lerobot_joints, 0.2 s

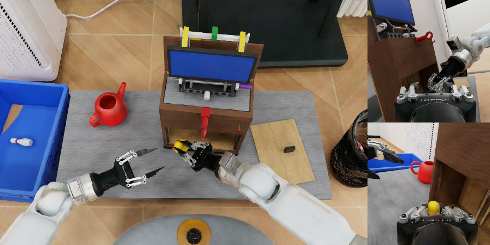R joints -49 54 -26 93 24 -8 -8, 467 46 258, 55 73 -42, 82 -56 11, 21. L joints 72 -46 -7 -85 -30 -37 47, 394 101 334, 40 -91 0, -89 -40 -21, 55. Camera 84 27 1233, 43 0 -90, 0 -100 0
{"right_j1.pos": -49.2, "right_j2.pos": 54.5, "right_j3.pos": -25.6, "right_j4.pos": 92.9, "right_j5.pos": 23.6, "right_j6.pos": -7.5, "right_j7.pos": -7.8, "right_grip.pos": 20, "left_j1.pos": 71.9, "left_j2.pos": -46.0, "left_j3.pos": -7.2, "left_j4.pos": -84.8, "left_j5.pos": -30.4, "left_j6.pos": -36.5, "left_j7.pos": 46.8, "left_grip.pos": 55}

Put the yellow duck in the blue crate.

{"right_j1.pos": -53.6, "right_j2.pos": 51.0, "right_j3.pos": -24.1, "right_j4.pos": 99.5, "right_j5.pos": 22.9, "right_j6.pos": -4.5, "right_j7.pos": -6.6, "right_grip.pos": 0, "left_j1.pos": 71.9, "left_j2.pos": -46.0, "left_j3.pos": -7.2, "left_j4.pos": -84.8, "left_j5.pos": -30.4, "left_j6.pos": -36.5, "left_j7.pos": 46.8, "left_grip.pos": 56}
